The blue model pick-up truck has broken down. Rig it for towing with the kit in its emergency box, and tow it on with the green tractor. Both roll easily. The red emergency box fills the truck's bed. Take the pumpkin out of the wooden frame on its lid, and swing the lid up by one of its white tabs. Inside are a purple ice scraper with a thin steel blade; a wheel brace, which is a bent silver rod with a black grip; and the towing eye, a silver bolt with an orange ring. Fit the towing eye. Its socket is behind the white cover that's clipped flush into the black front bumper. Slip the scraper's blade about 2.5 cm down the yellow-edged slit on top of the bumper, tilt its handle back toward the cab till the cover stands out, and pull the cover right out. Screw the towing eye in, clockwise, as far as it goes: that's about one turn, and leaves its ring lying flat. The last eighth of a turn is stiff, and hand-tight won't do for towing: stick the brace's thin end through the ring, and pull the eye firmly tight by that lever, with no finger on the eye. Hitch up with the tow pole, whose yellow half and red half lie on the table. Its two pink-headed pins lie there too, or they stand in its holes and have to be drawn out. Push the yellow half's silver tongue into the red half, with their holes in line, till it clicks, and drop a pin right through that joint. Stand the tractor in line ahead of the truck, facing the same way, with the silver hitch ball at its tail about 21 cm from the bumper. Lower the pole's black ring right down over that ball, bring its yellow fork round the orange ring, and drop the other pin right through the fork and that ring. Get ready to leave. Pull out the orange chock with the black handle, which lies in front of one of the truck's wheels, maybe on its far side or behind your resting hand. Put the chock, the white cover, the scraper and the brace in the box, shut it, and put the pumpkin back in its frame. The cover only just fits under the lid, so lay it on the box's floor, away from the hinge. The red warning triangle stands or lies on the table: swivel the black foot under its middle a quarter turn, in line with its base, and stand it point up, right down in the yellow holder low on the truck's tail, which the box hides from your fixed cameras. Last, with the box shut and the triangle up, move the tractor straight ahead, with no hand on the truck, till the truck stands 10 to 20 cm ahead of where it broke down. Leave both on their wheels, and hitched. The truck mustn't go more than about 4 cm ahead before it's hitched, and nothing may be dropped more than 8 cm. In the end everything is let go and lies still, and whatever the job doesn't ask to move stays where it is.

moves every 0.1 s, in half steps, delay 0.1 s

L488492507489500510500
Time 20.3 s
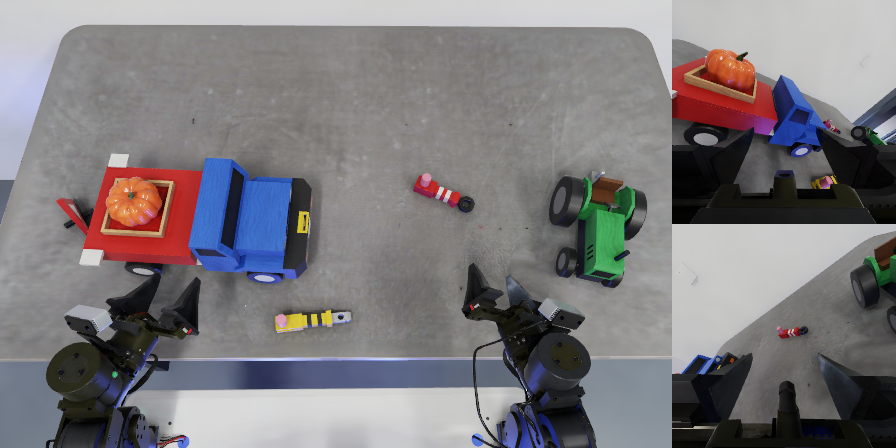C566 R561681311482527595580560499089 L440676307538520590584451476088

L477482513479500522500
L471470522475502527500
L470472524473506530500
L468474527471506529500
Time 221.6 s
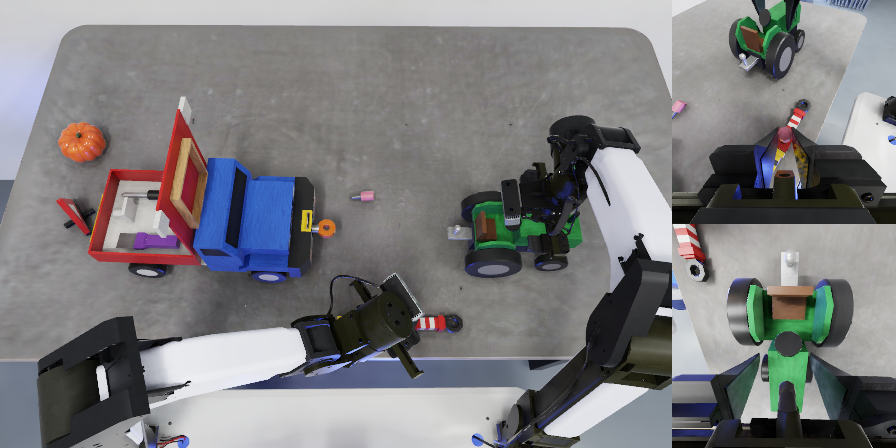C566 R584691330497600497505503600068 L533692295560572535550500414018

R501468498
R500464500
R499478497
R500480500
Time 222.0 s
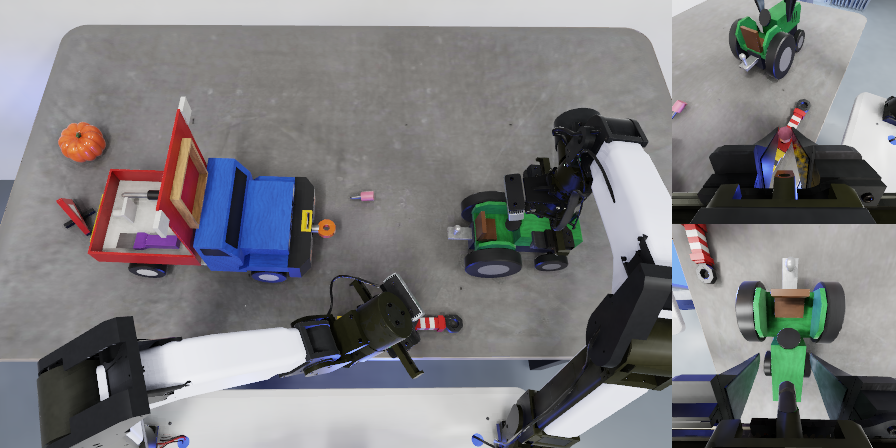C566 R584686330497600496505504600068 L533692295560572535550500414018

R502480501
R502480501
R500482500
R500482500
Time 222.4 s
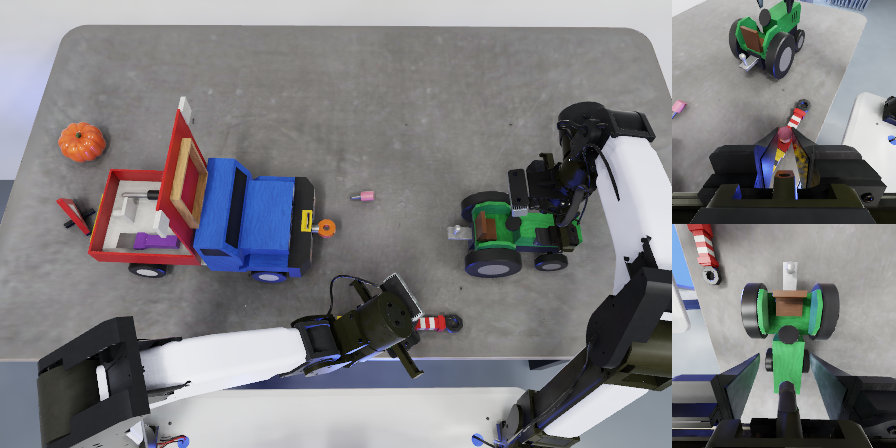C566 R584683330497600496505504600068 L533692295560572535550500414018

R500482500
R500484500
R500490500
R500496500
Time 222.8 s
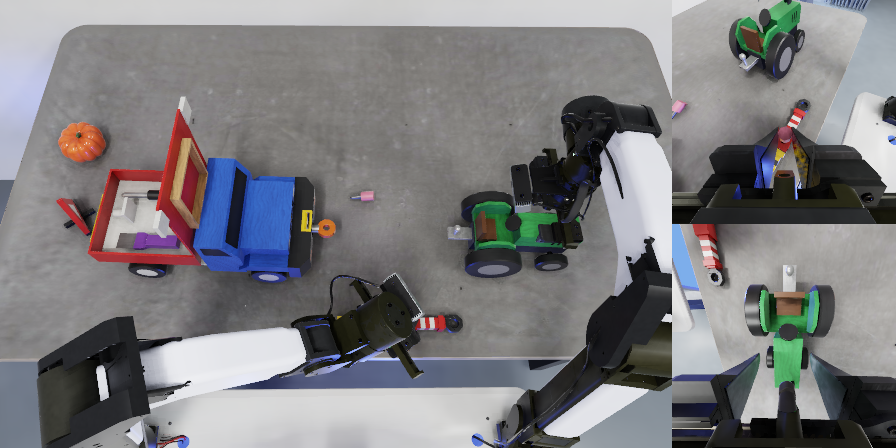C566 R584680330497600496505504600068 L533692295560572535550500414018

hold
hold
L499504502
L496506502
L496506502
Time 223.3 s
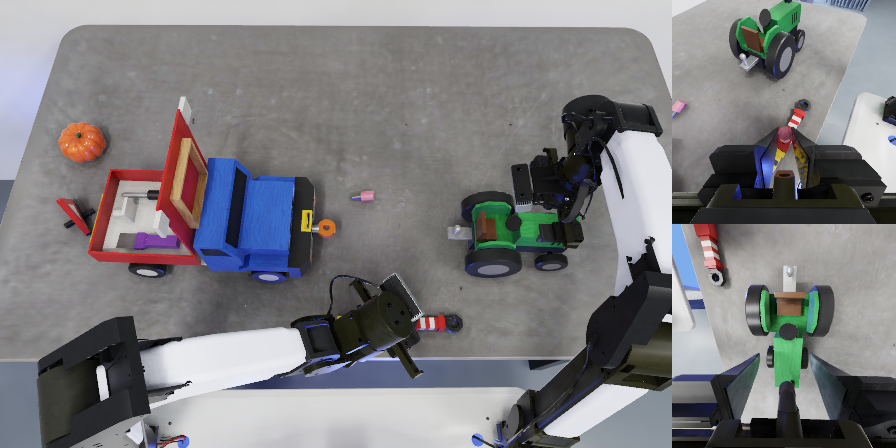C566 R584680330497600496505504600068 L533692295560572535551500414018

hold
L501508498
L501516498
L499514497
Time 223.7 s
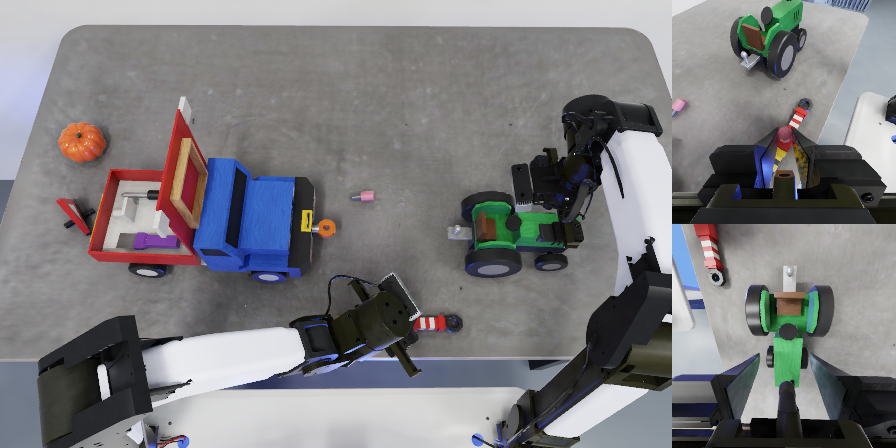C566 R584680330497600496505504600068 L532693295560572535551500414018

L501512498
L501514498
L501514498
L501514498
